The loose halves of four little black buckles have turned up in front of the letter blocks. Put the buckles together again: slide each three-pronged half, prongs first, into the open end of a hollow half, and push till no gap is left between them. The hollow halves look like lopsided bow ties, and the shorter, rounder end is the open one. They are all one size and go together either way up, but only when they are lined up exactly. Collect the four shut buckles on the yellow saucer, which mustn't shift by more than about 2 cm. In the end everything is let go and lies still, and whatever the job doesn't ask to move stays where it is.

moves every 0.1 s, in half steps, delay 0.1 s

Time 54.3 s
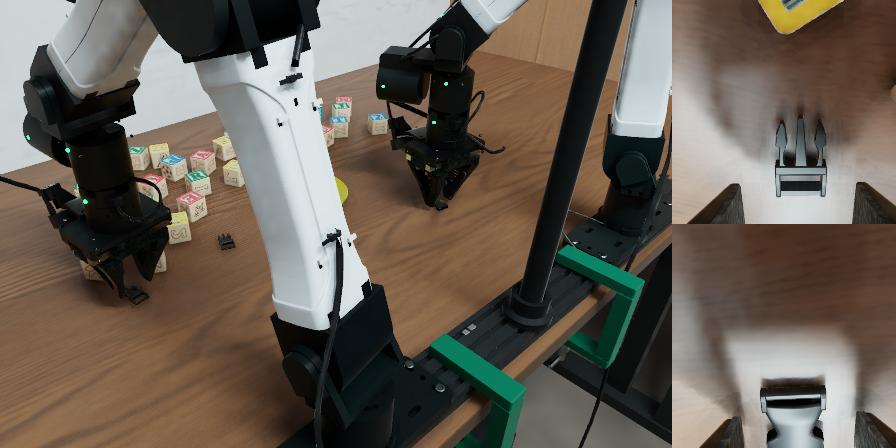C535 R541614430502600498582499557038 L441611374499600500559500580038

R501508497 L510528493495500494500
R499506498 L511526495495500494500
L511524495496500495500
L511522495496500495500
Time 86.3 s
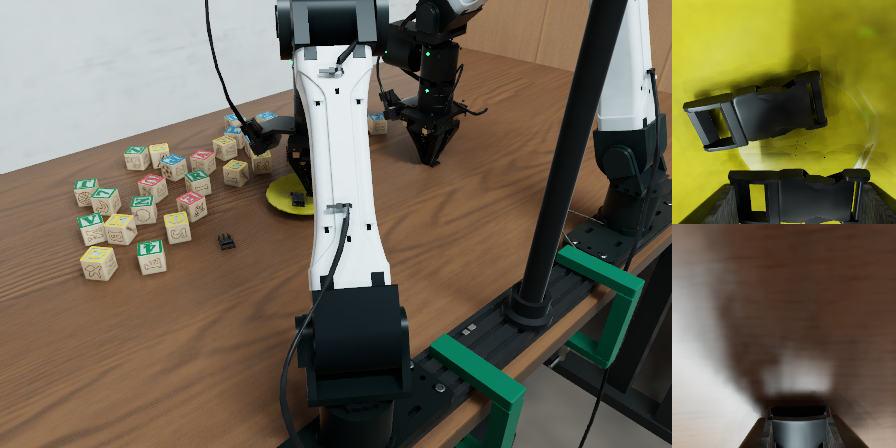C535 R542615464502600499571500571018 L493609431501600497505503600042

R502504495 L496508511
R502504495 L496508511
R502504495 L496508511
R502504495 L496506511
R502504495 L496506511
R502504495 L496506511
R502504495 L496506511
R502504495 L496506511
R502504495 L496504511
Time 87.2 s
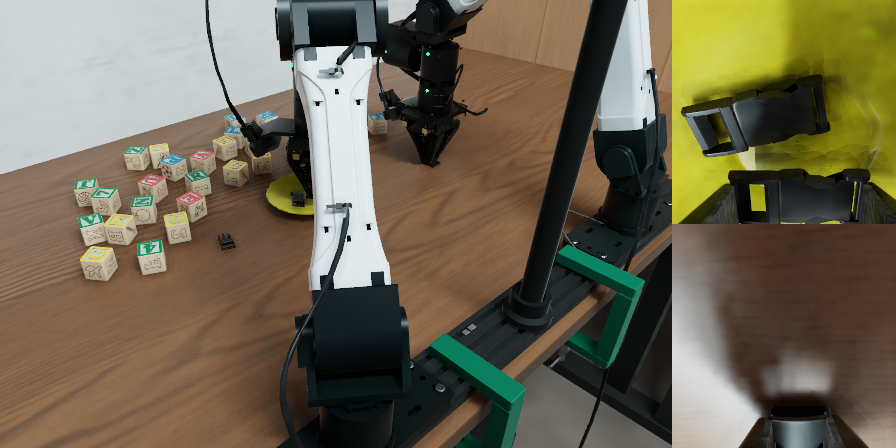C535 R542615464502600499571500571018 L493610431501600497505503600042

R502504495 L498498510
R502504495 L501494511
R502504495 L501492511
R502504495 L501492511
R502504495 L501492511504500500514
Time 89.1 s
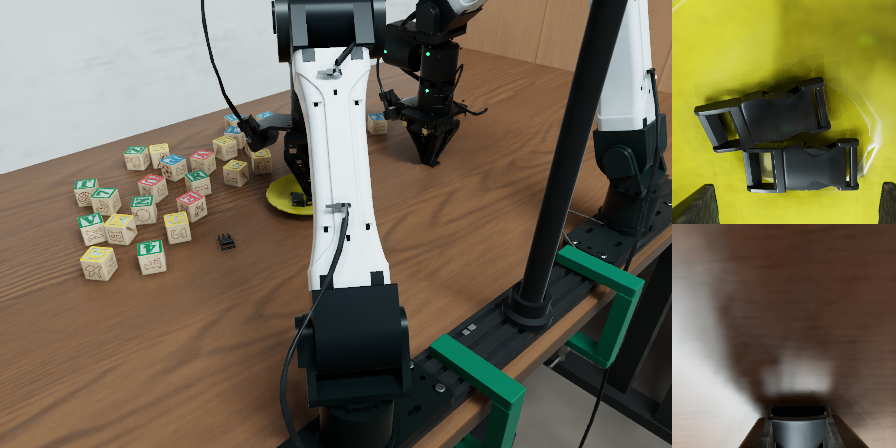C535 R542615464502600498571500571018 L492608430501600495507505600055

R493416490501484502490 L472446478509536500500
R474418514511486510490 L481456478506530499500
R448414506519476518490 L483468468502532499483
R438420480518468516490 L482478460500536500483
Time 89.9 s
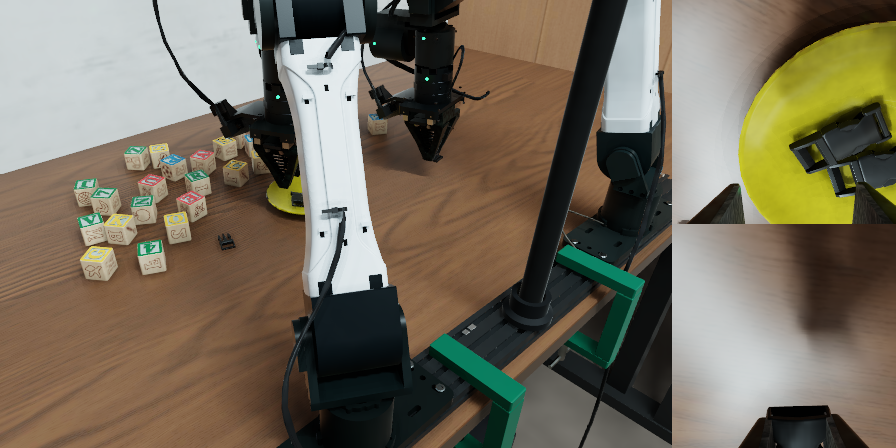C535 R539605450507600494554502584018 L483602423501600496534503594038

R453462436509464511490 L474480459502544499500
R456464432509464509490 L474480459502546499500
R456466432509464509490 L474482459503544501500
R453464431508464512490 L474484459504544500500
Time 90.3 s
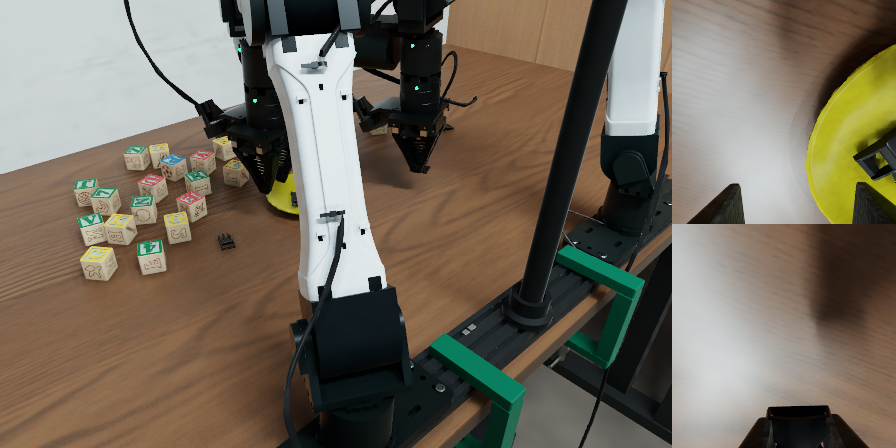C535 R532605437507600495537502593018 L478601418501600496550503586038

R451464432508464512490 L474484459504546500500
R451464432508464512490 L474484459502546499500
R447464432507464515490 L476486458502546499500
R442464432507464515490 L477488460503546501500
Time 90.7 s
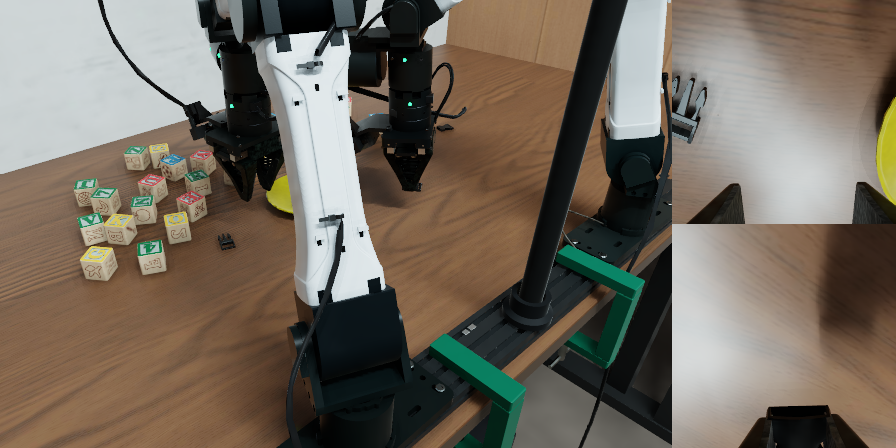C535 R528605423509600496518502598018 L472601412501600496565502576038

R436464433507464515490 L477488460504546500500
R433466432505464515490 L477490460504546500500
R435474431506464513490 L476494458502546499500
R438478432505466511490 L477496460502544499500
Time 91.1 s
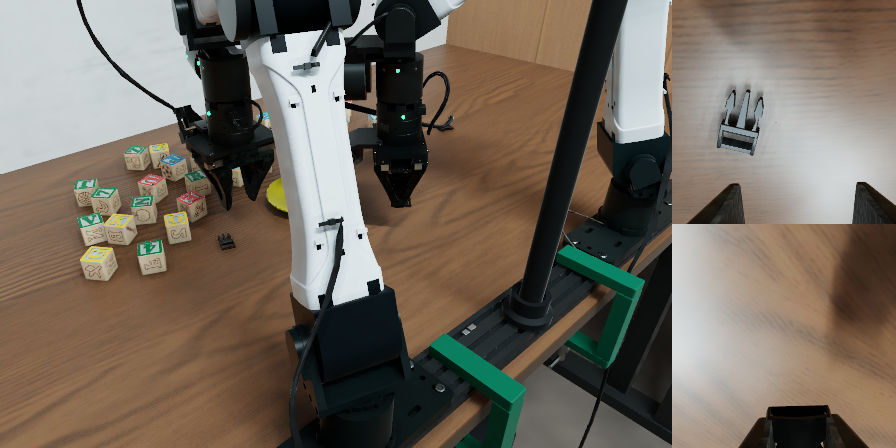C535 R523604410507600498499502600018 L467602407501600497578502563038

R440488437505468511490 L481512465502544499500
R444496445504472514490 L488524470504542500500
R453494465504480514490 L498518477502534499500
R458484484502440514490 L504504480502524499500
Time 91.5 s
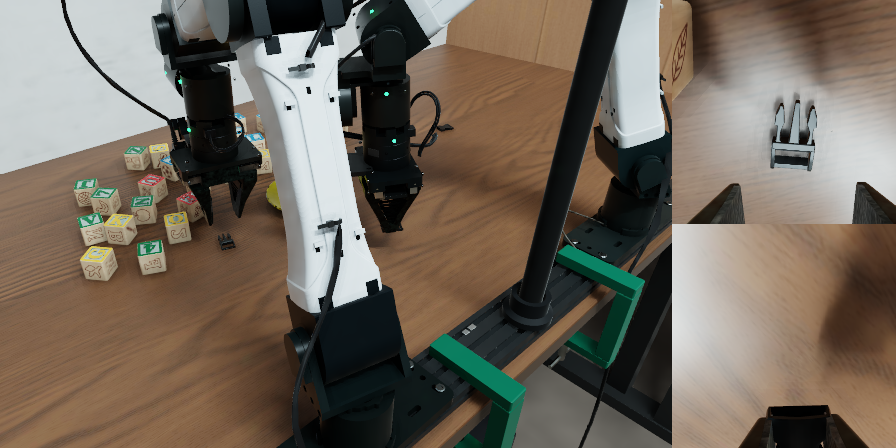C535 R519607399509600499484503599018 L463606403500600497588501548038

R459474497500398515490 L504492489502516499500
R457472498499362516490 L507490490502510499500
R458472500499344516490 L507490490502508499500
R460474499499336516490 L507490490502506499500
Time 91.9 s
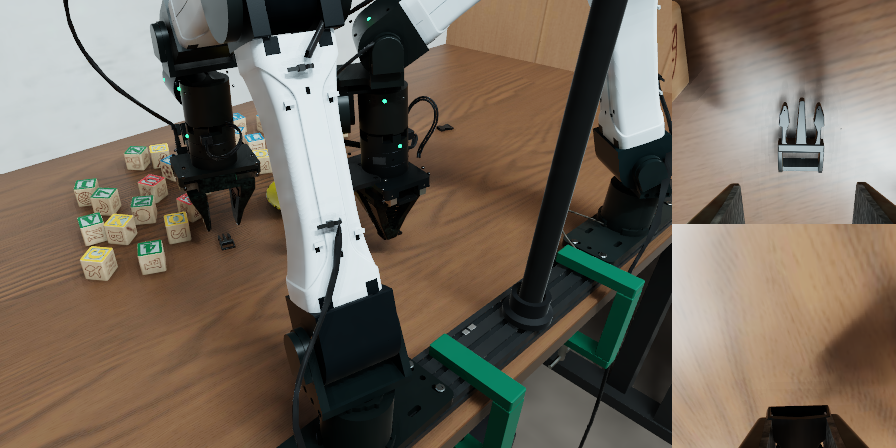C535 R518607398509600499444506582018 L463607402500600497590501543038

R462474500499332516490 L507490490
R462488500500376515490 L507490490
R462502500502422514490 L507490490
R469512499503458512490 L507490490
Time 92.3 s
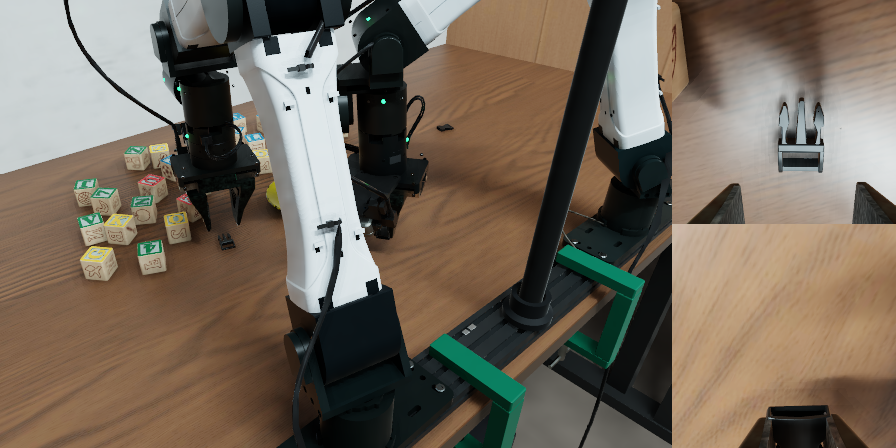C535 R516608398506600499403506524018 L463607402500600497591501542038

R478516501504476509490 L506490493
R486514502505486506490 L503492497
R487504501504490505490 L503496497
R485502500505494506490
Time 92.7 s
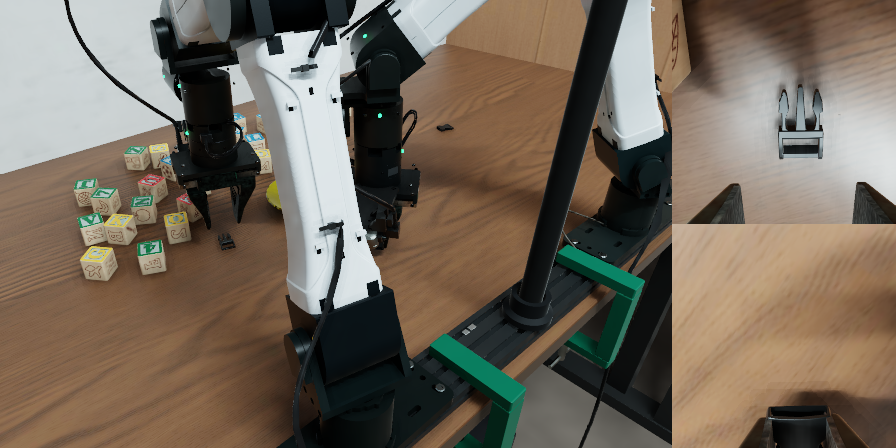C535 R516612398505600499402505517018 L463605401500600498591501541038

R483502501505494506490
R483506501505494506490
R485508500505494506490
R485506500505494506490
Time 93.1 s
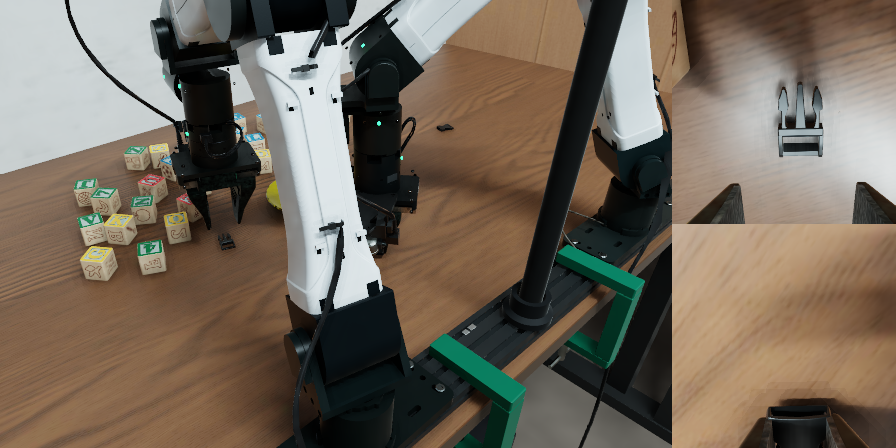C535 R516615398505600499401505516018 L463606401500600498592501540038

R485498500505494506490
R485496500505494506490
R485496500505494506490
R485496500505494506490
R485496500505494506490
R485494500505494506490
R485496500505494506490
R485496500505494506490
R485496500505494506490
R485496500505494506490
R485496500505494506490
R485494500505494506490
R485496500505494506490
R485496500505494506533
R485496500505494506533
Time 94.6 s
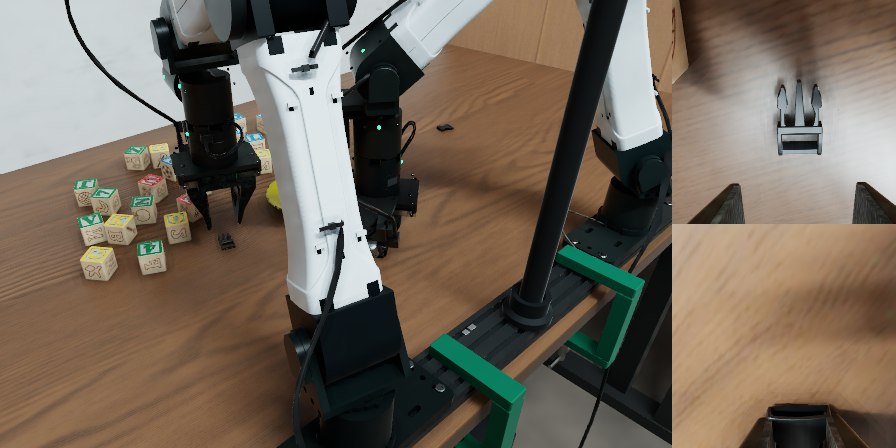C535 R516615398505600499401505516022 L464605401500600498592501540038

R483496501505494506523
R500500500500500500500
R500500500
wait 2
R482500499503496507500 L501500502
R467498500506492513500 L499500503
R470498501506492513500
R470498503506494513500
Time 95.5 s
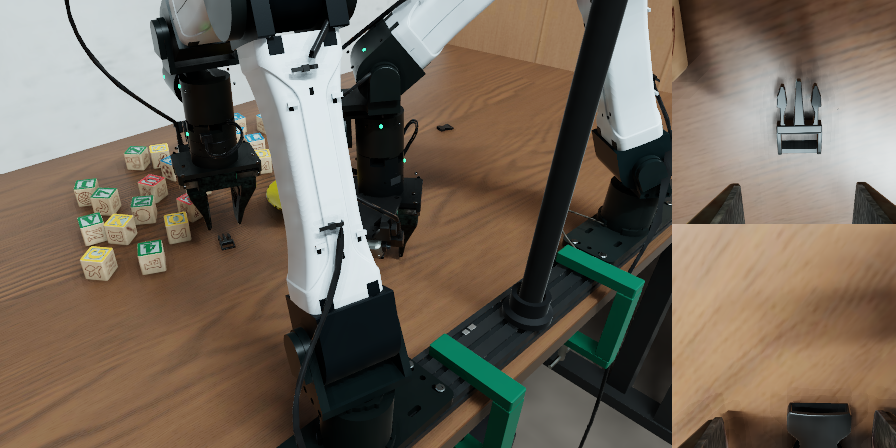C535 R517615397506600499401506516049 L464605401500600497592501540038

R484468509507498506500
R486438513507504506500
R483412516506508508500
R472406539506516517500
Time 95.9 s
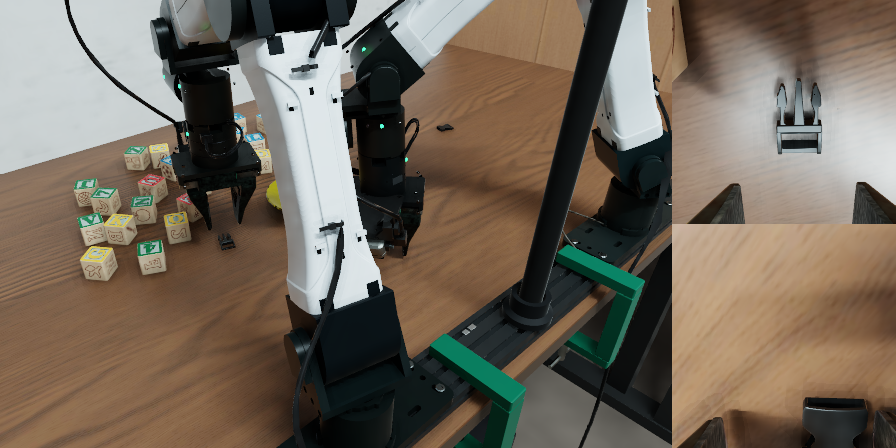C535 R519614398511599499402511516049 L464605401500600497592501540038

R470408564507524525500
R479418584507530525500
R482436561507522521500
R497452561507520515488
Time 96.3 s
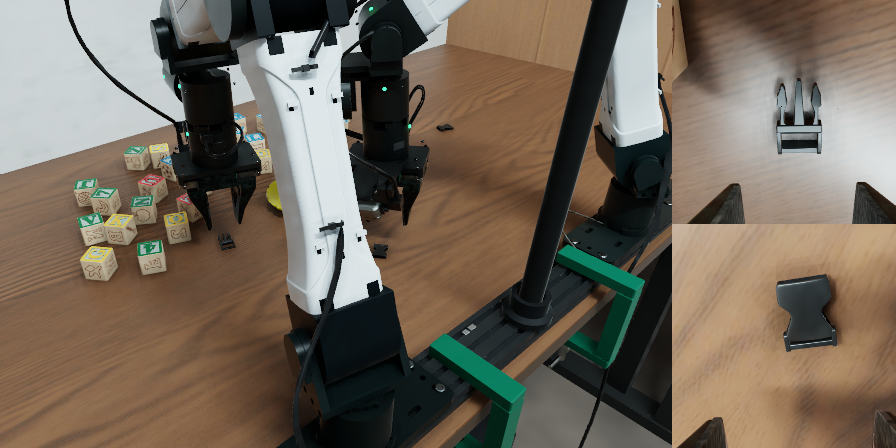C535 R519606406507600498404507528049 L464605401500600497592501540038

R510462570507524510488
R516464587507528510494
R506460566508520512500
R505462564509520514500
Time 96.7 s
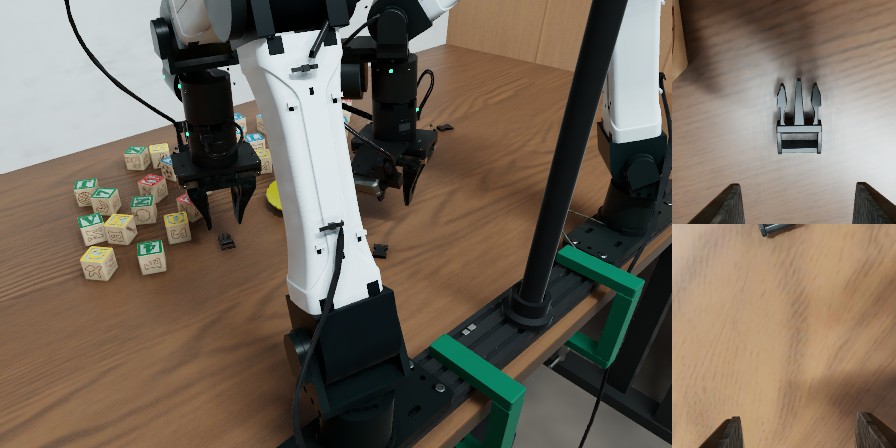C535 R523605417507600498409507541039 L464605401500600497592501540038

R509464571508522512500
R514464588508528512500
R504464566509518514500
R505466564509518511500
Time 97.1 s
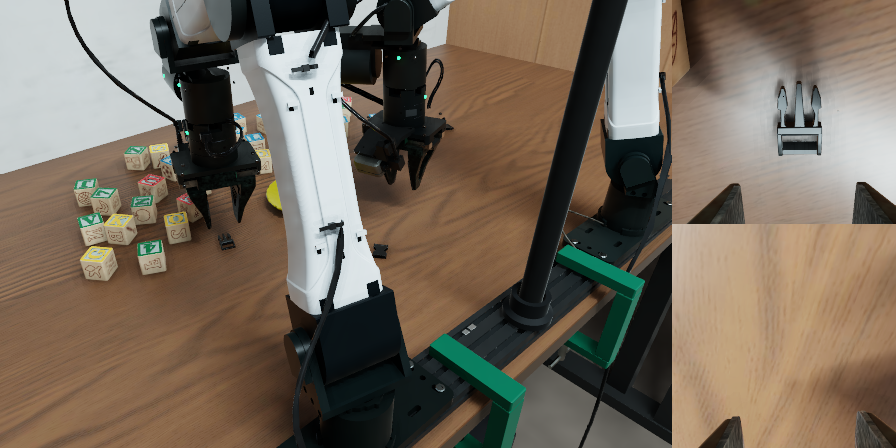C535 R527605427507600497416507554038 L463605401500600498592501540038

R509466571509520511500
R515466590509524511500
R508466569509516511500
R505466568509516511500
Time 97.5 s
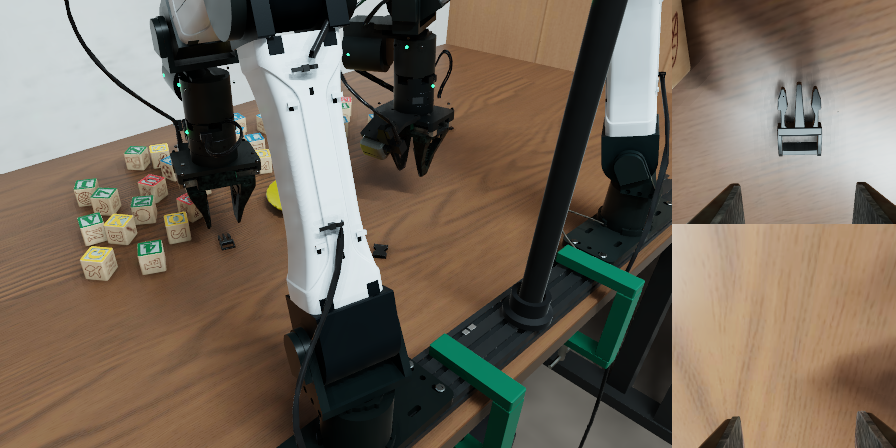C535 R531604437506600496425507565038 L463605401500600498592501540038

R508468575511518510500
R513466591511524510500
R502468572511514510500
R499468573511514510500
